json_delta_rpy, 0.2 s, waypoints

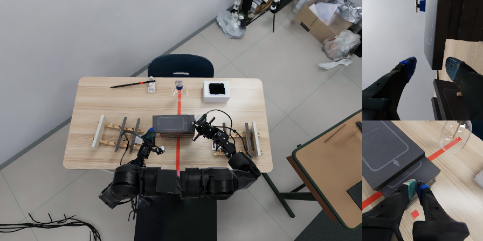R 327 -89 134, 56 62 -56, 75 -67 1, 0. L 280 127 138, 95 -29 -10, -11 -2 -99, 45. Camera -37 -37 1210, 33 1 -94, 1 -100 -1

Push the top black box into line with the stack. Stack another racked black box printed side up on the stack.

{"right": {"position": {"x": -1.4, "y": 0.4, "z": 21.2}, "rotation": {"roll": 0.1, "pitch": 0.6, "yaw": -0.1}}, "left": {"position": {"x": -3.5, "y": 29.5, "z": -2.7}, "rotation": {"roll": 0.7, "pitch": 1.0, "yaw": 0.5}}}
